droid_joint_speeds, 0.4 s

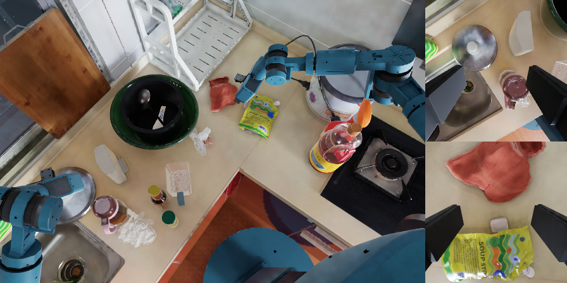R joints 164 -70 -6 64 75 -58 -158, 645 -294 92, 26 13 -96, 46 -89 1, 72. L joints -133 -75 127 -106 -32 110 -33, 588 357 283, 33 -7 -94, -22 -98 0, 63. Camera 207 139 1074, 32 -22 -92, -56 -83 0

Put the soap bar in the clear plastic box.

[-0.01, -0.01, -0.09, -0.01, 0.01, 0.09, 0.02, 0.00, 0.00, 0.00, 0.00, 0.00, 0.00, 0.00, 0.00, 0.11]
